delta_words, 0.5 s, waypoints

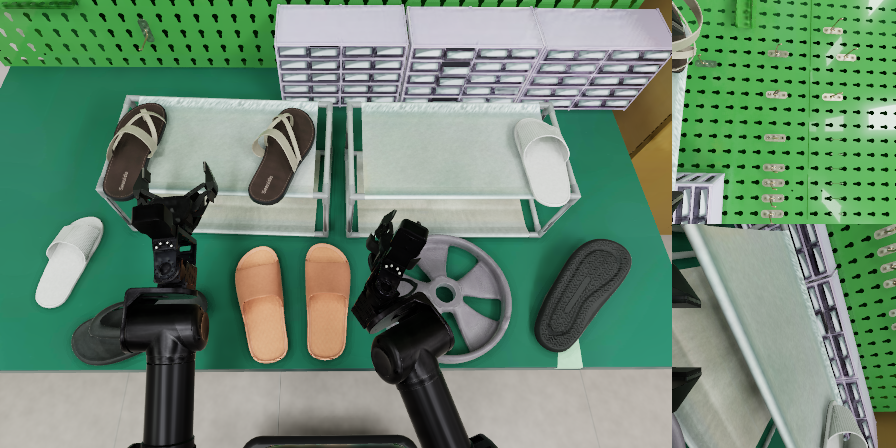R 146 788 413, 35 34 87, 89 17 -43, 47. L -290 672 479, -12 -17 98, 99 -3 11, 104. Camera 969, 1 89 46, 100 -1 0

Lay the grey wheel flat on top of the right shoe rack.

R left 27 down 80 near 36 tipnear 19 cw 15 tipleft 1 close 2
